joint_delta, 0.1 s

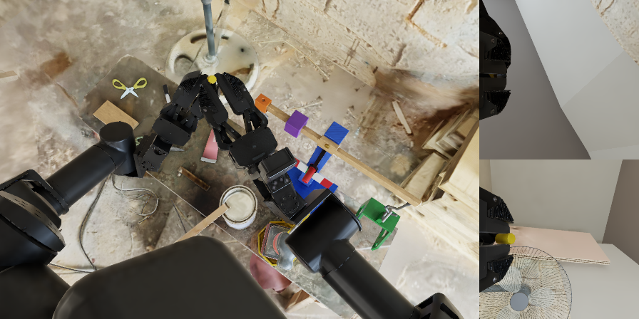R joints -48 -20 82 -100 -39 -17 -12, 391 250 511, 38 89 27, 91 -40 4, 14. L joints 2 35 -6 -75 134 70 -60, 396 274 487, 54 -32 78, -19 86 48, 4. Camera 148 18 995, 29 21 -93, 58 -81 0

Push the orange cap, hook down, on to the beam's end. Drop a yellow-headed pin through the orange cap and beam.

R500500500500500500500486 L500500500499500500500515
